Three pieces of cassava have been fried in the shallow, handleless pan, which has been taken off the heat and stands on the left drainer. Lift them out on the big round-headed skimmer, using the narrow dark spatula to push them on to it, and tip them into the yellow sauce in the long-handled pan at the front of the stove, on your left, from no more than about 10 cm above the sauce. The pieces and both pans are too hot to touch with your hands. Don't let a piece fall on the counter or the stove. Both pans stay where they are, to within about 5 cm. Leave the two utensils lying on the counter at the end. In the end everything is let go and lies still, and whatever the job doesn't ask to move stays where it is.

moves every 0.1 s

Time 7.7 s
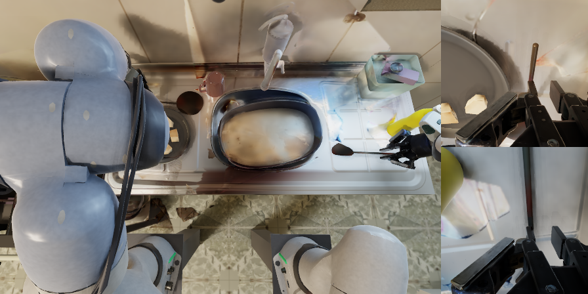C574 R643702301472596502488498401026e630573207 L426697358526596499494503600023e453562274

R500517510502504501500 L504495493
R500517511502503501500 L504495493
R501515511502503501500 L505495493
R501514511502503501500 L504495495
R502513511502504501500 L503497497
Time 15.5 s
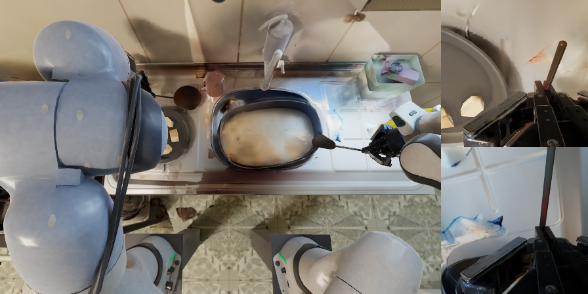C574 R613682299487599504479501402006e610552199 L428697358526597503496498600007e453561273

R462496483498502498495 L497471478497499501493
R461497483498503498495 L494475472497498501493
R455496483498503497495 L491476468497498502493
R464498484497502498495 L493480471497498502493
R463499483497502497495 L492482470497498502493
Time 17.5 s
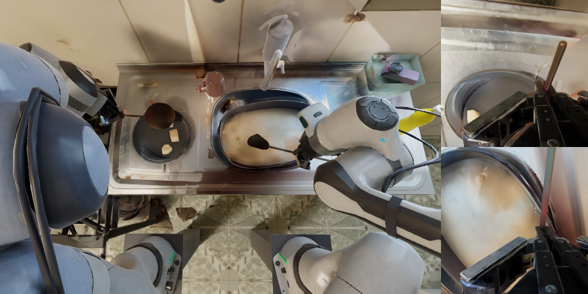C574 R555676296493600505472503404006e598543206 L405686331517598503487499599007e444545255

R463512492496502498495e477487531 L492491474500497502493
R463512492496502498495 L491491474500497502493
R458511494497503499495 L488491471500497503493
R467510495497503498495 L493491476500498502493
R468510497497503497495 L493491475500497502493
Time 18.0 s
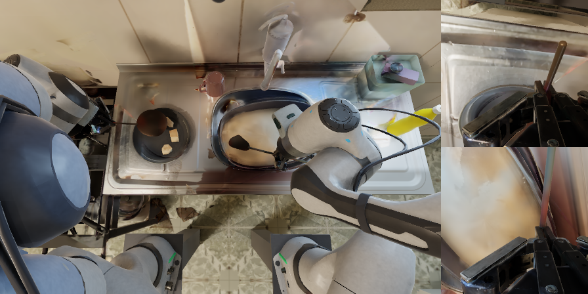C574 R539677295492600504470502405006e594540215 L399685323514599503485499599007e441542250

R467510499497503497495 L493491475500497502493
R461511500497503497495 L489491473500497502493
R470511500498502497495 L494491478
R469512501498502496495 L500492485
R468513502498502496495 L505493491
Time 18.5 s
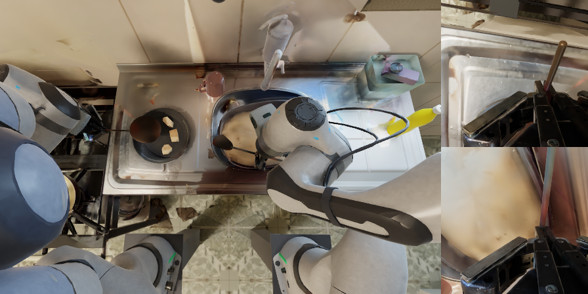C574 R524678295492600503469500405006e584537224 L394684317512599503482499598007e439540246

R464513503498503496495 L507493495
R472512503498502496495 L506494496
R476513504499502495495 L506494496
R482513505499502496495 L506494497
R485512505499503497495 L505495498
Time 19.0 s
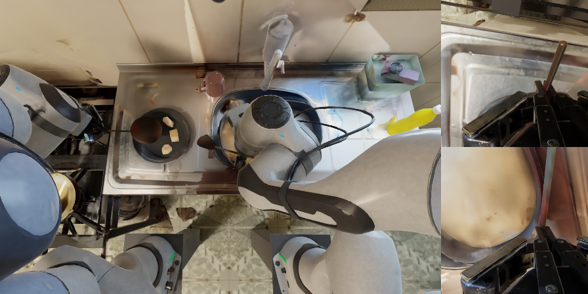C574 R511679295493600502468500405006e572536230 L395683316511599503482499598007e438539244

R489512504499502497495 L502497498
R493511504500502497495
R496510504
R498510504 L498501501
R498510503 L498502501
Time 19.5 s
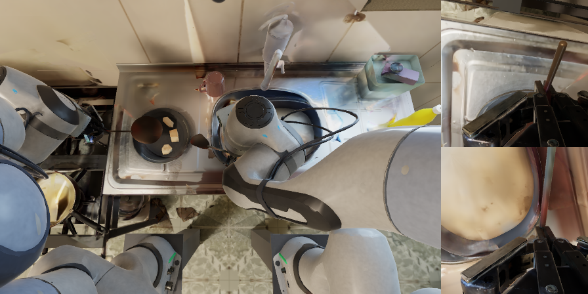C574 R505680296493600503467500406006e565535231 L396682315512599504482499598007e437538242

R498509503 L498502501
R499509503 L498502501
R502509504 L498502501
R505509504 L498502501
R507509503 L498502501
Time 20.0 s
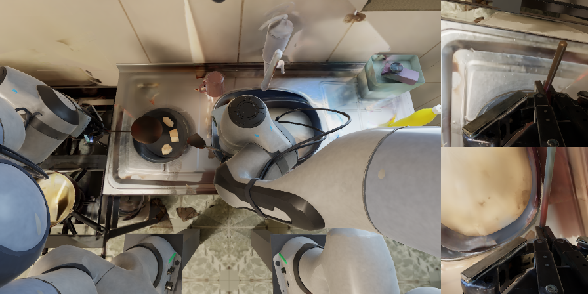C574 R502680296494600502466500406006e561535231 L396682315512599504482499598007e437538242

R508509503 L498502501
R508508502 L498502501
R508508502 L498502501
R507507502 L498502501
R505506501 L498501501
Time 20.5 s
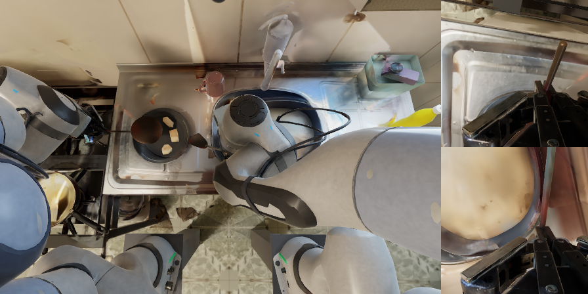C574 R504682297494600502466500406006e559535231 L396683315512599504482499598007e437538242

R502503500 L499501502
L499500502
L499500502
R498498499
R498498499
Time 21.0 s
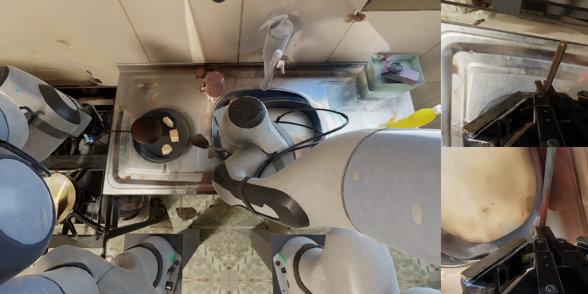C574 R505683297496600503466501406006e556535231 L395683316511599503482499598007e437539243

R499498499
R499498499
R499499499
R499499498
R499499498
R499499498
R491499510499498498495 L501509500501499500493
R483499522499495495495 L501518499
R477499533499492491495 L502524499
R479502541501491487495 L501526497
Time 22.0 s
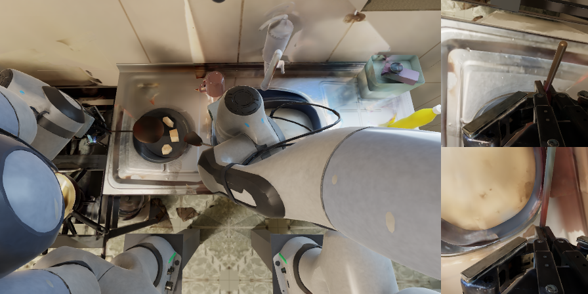C574 R499681299492600499468497405006e552535231 L396685316513599504481498598007e438540245

R486506538502493486495 L500522497
R492515526502495487495 L500521498
R498521515501497490495 L501519500
R503519508501498493495 L500514501
R504517506500499495495 L500514501
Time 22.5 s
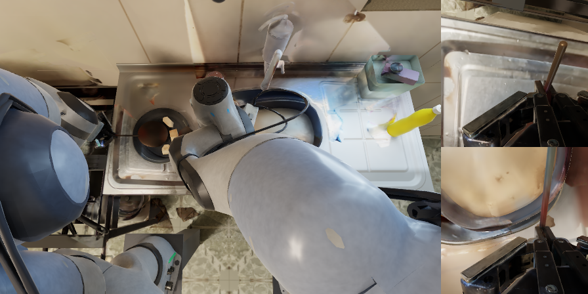C574 R493683307502600502474502403006e531540228 L398693315512599503481499598007e441543252

R503514505500499497495 L499513501
R501513506 L500512501
R501512506 L499510501
R502512507 L498507501
R504513507501500497495 L497503502
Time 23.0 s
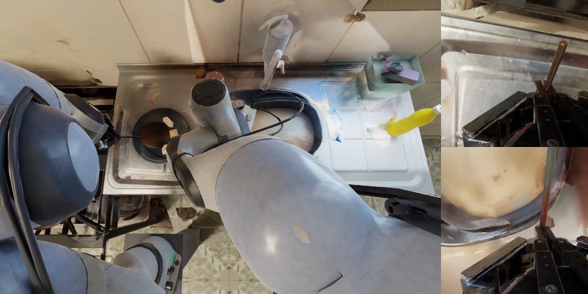C574 R492686307503600500474501403006e528542229 L399697315512599503481500598007e441545255

R504513507501500497495 L496501502
R505514507501500497495 L496501501
R505514507501499497495 L496501501
R505514507501499497495 L497501500
R505512507502499497495 L498501500
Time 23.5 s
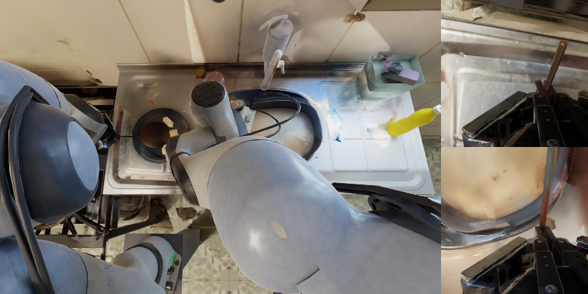C574 R492688307503600500474501403006e525543230 L399697315512599504481498598007e441545256

R505510507502499498495
R504508506
R504508505
R505507505
R505507505
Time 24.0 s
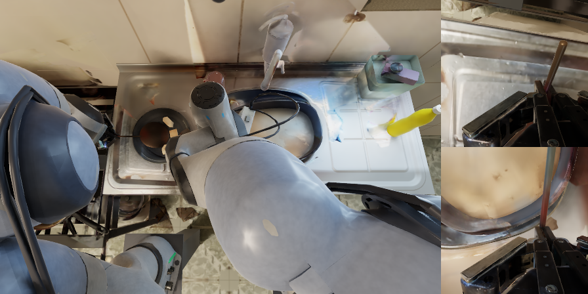C574 R492689308503600501474502403006e524544230 L398697316511599504481498598007e441545256

R505507504
R503505503
R501503502
hold
hold
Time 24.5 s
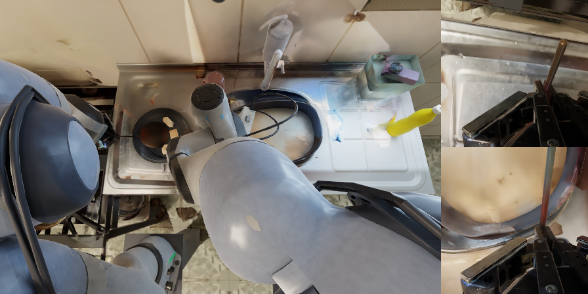C574 R493691309505600502475503403006e522545230 L398698316511599504481498598007e441545256

hold
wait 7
R496498500 L500501499
R493498501499500499495
R489500501
R486502500
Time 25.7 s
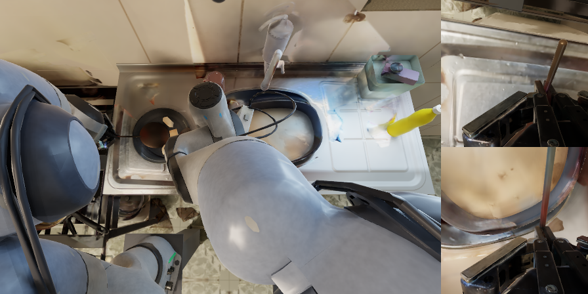C574 R491690310504600502475503403006e522545230 L398698315511599504481498598007e441545256

R485505500
R486508500
R491509501
R495508501499502498495
R496504501499502498495
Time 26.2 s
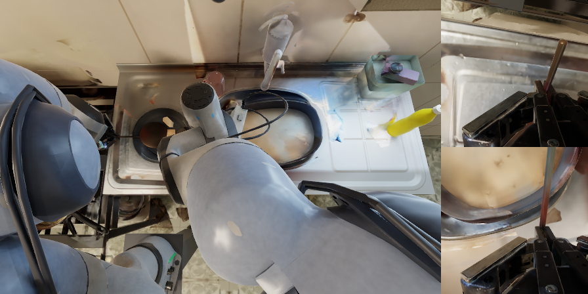C574 R487691310504600502476503403006e520546230 L398698315511599504481498598007e441546256

R496501501
R494498501
R493496500
R493496500
R493495500
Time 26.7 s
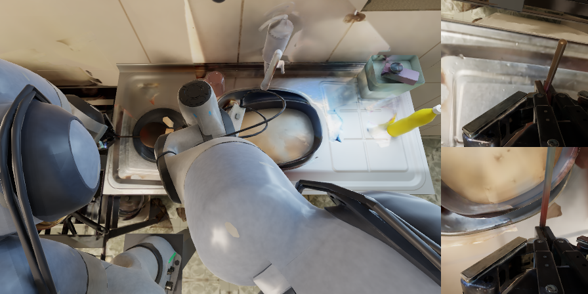C574 R485690310503600502476503403006e520546230 L398698315511599504481498598007e441546256

R493495499
R492496499499501497495
R491497498500501497495
R491497498500501497495
R491499499500501497495
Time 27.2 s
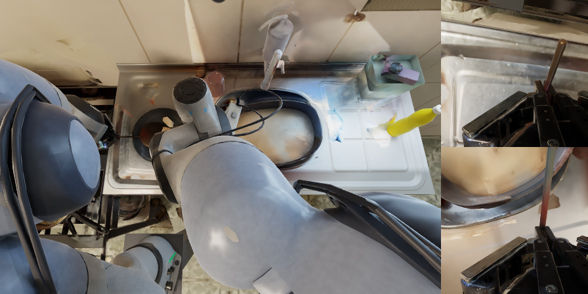C574 R482688310502600501475502403006e519546230 L398698315511599504481498598007e441546256

R492500499500500496495
R492501499500500496495
R491503499500500496495
R491502499500500496495
R492501500500500496495
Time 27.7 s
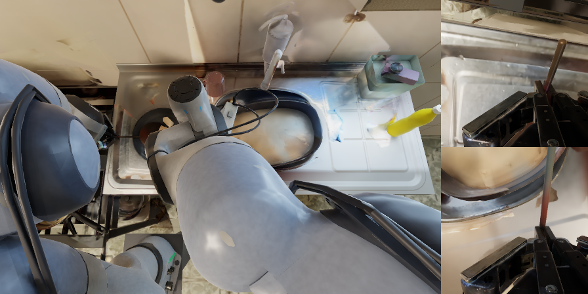C574 R479688310502600501475501403006e519547230 L398698315511599504481498598007e441546256

R493498500500501496495
R493495500500501496495 L502500500
R494492500500500496495 L502500500
R495489499501500495495 L502500500
R498485499501500495495
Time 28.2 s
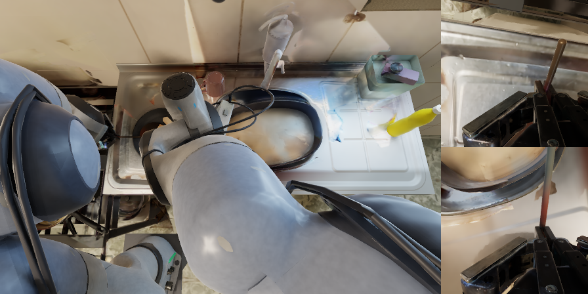C574 R476685311502600501475502403006e519547230 L398698315511599504481498598007e441546256

R500481498500501496495
R515481496500501497495
R529482494
R538486490
R540491485
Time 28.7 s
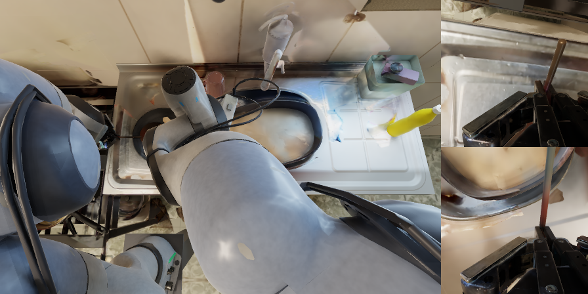C574 R482682314506600503475504403006e522545229 L398698315511599504481498598007e441546256

R534494482
R522496483
R516497485
R513498487
R513498489
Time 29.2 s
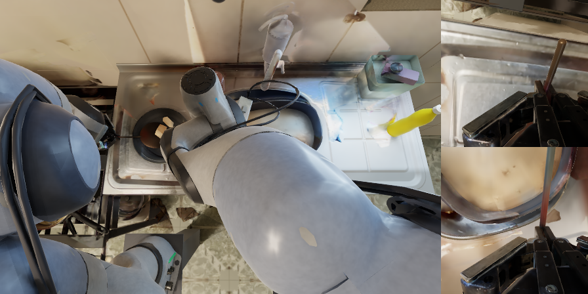C574 R491682311506600501474502404006e528542229 L398698315511599504481498598007e441546256

R513498489
R512498490
R511497490
R510497490
R509497490
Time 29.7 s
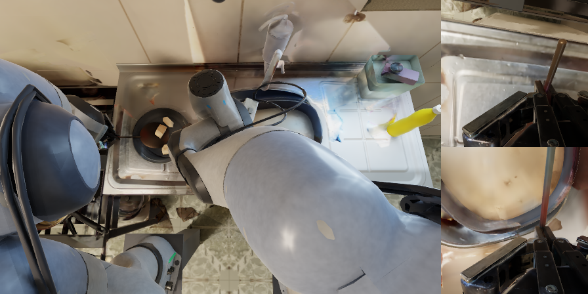C574 R495682311507600501473503404006e530541230 L398698315511599504481498598007e441546256

R506496490
R503496491
R501496491
R500496492
R500496492
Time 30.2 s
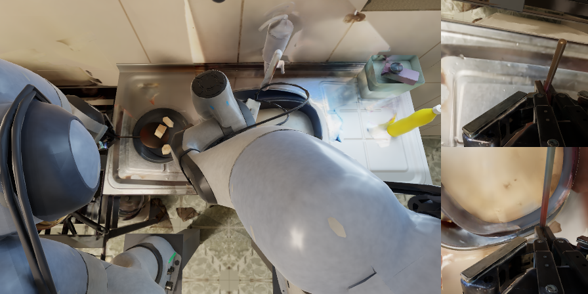C574 R496682310506600501474503404006e531540230 L398698315511599504481498598007e441546256

R501496493
R500496493
R500497494
R500498496
hold
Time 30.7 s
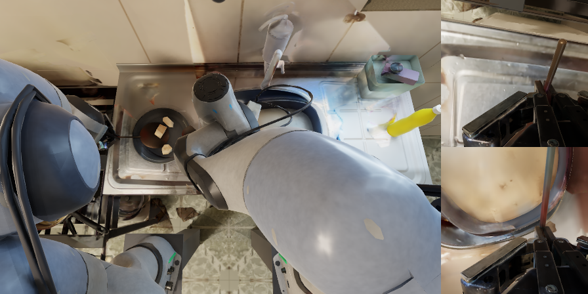C574 R496681308505600501474502403006e535539229 L398698315511599504481498598007e441546256

hold
R500501503
R500501503
R500501503
R500501503
R500501503
R500501503
R500501503
R500501503
R500501503
R500501503 L500499501501500498493
R501501503 L499499500501500496493
R501502502 L498499499501500494493
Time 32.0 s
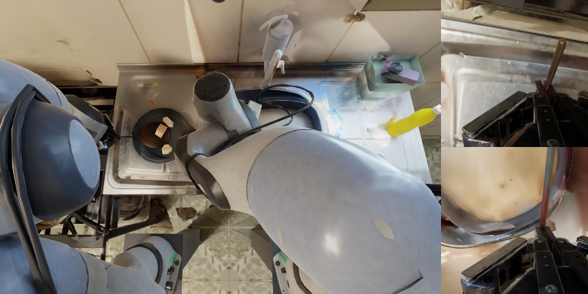C574 R496681308504600501474502403006e535539229 L399698315512599504481498598007e441546256

R501502501 L495499498502501491493
R501502501 L492499498503501490493
R495505506504503500495 L491499498503500487493
R488507512508506500495 L491500498503500486493
R482511516512508501495 L489501496503499484493
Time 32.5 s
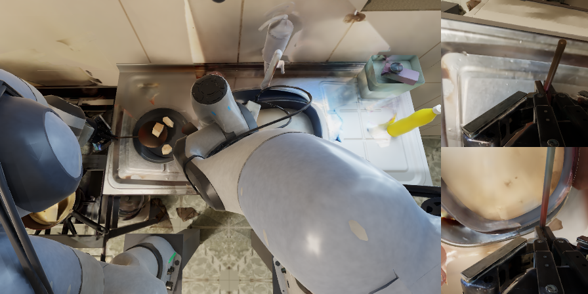C574 R494682311505600506471507404006e532540229 L397696314528596507481498598007e436546256

R480514518513509501495 L486502494503499484493
R481514517513509501495 L477505484502497488493
R484514516512509501495 L469509476501494493493e472505502
R486511515510508501495 L466511470500493497493e474504499
R487510515510508502495 L466511467500492498493
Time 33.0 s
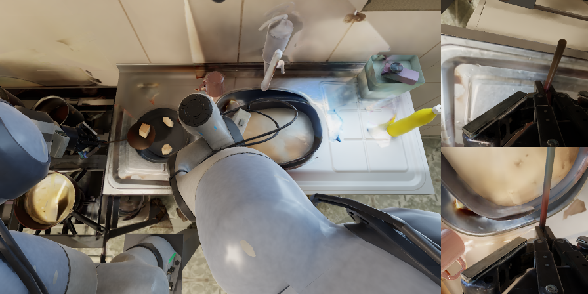C574 R488686316506598521462522410006e521545227 L388695308539591513474497597007e427546255

R487508515510508502495 L467509463499492499493
R487508515510508502495 L470509461498492499493
R489508509507506502495 L470509459498492499493
R492509505504504501495 L470508458498492499493e478500490
R495509502502502501495 L469508458498493499493e476501489
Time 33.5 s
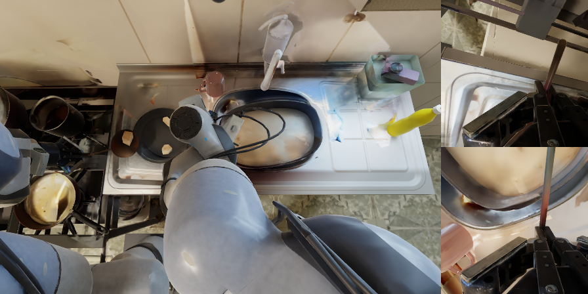C574 R484690319507595529457530415006e513550226 L375696296537591518463496593007e421546252

R496509501 L468508457498493499493
R496508501 L468507456498493500493
R497508501500502503495 L470507457498494500493
R497508502500502503495 L471507457497494499493
R498509502500502503495 L471507457497494499493e477503489
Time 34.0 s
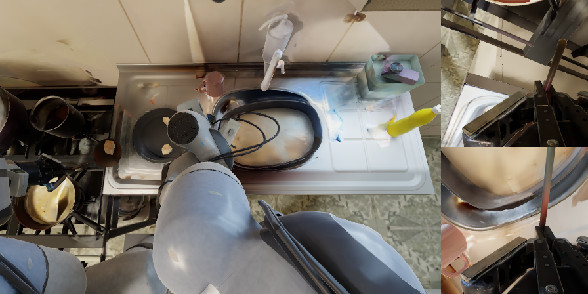C574 R482694319507595530457530415006e510552226 L362696283535591524452495588007e414546248

R498509502 L470508456497494499493e475505488
R496507501 L467508457497494499493
R494505500 L465507458497494499493
R493503499 L466507460497494499493
R492502498 L466509460497494498493e473510492
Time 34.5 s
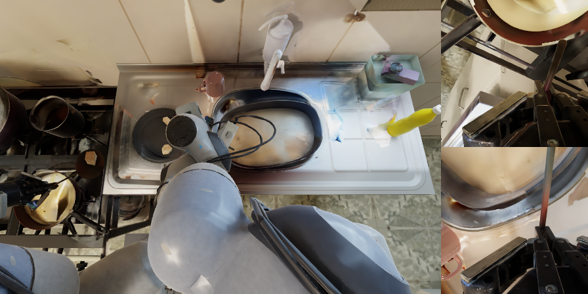C574 R481696318507595530457530415006e508554227 L350695270531591529442494582007e408547243

R492502498 L466511459496495498493e471512491
R492502498 L466511459496495498493
R492501497 L466513459497494497493
R491500496 L466515460497494497493
R491500496 L467517462497495497493
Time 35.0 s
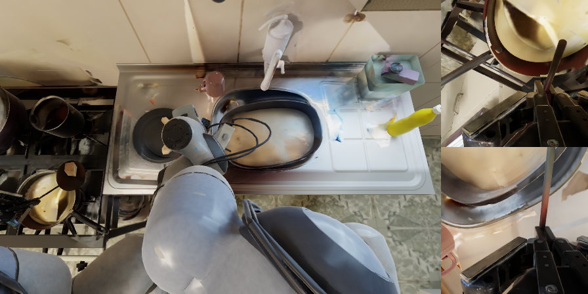C574 R478698316507595530456530415006e507555226 L337696256528590532434494575007e400549239

R490499495 L467521462496496498493e465520490
R490499494 L466523462497495498493e463522486
R490499494 L466523462497495497493
R491499494 L465523460497495497493
R491498494 L466523461497495497493
